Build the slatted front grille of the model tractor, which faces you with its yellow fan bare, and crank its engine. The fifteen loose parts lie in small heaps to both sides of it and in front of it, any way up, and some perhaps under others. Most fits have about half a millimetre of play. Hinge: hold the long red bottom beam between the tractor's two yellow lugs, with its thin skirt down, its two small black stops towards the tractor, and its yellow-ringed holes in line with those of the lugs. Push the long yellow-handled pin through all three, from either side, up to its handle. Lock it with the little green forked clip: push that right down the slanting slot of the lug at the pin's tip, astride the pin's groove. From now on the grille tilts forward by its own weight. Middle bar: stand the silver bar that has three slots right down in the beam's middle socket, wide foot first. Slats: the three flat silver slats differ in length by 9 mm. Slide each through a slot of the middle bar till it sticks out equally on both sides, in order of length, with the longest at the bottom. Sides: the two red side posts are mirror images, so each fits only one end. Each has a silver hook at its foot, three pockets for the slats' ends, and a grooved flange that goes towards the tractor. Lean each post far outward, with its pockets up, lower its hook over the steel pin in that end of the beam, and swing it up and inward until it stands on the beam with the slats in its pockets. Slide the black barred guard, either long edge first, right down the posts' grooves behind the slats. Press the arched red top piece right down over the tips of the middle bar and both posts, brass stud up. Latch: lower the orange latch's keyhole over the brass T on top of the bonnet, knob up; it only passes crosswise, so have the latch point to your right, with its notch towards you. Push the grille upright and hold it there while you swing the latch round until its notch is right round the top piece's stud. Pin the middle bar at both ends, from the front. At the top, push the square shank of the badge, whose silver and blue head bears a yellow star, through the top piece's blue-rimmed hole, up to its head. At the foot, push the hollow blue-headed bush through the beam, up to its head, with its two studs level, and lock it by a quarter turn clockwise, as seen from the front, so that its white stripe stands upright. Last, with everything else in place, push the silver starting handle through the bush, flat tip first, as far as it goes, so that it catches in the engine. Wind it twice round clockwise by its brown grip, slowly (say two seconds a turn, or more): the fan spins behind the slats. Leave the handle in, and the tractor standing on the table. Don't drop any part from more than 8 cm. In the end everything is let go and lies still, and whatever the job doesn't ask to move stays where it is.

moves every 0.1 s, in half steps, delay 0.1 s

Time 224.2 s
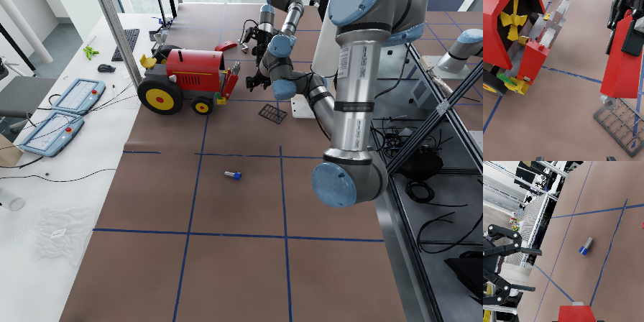C556 R520687509487543411479587545040 L513688475476588542594511531061

R469526720489562406490 L512604702529438529500
R459532720488562409490 L512604704535438526500
R444540715486562409490 L512604704543438524500
R432546710483564407490 L512604702547438524500
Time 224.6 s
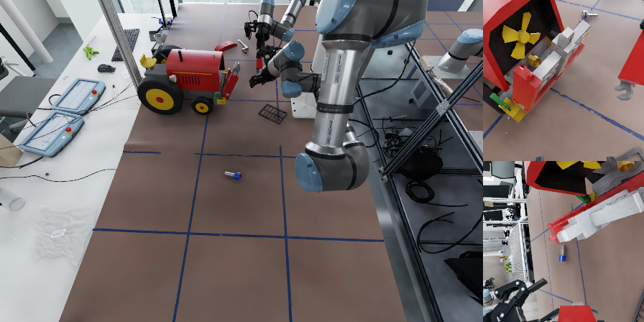C556 R516691536481546413525588541040 L514701499455579543581516556061

R417554690481566405490 L512604702553438521500
R404562673481568403490 L512604702557438519500
R390564634479570403490 L512584664549448516500
R381566600477572403490 L510564628541460510500
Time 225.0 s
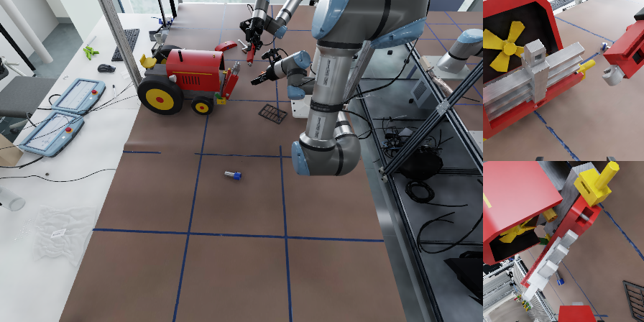C556 R505697558476548415567571522040 L514714523438564544563508577061

R389560566480562417490 L508538580526474507500
R402550539480554429490 L506522548516486503500
R427544520486536453490 L503510524508492502500
R448542507491524470490 L503504512
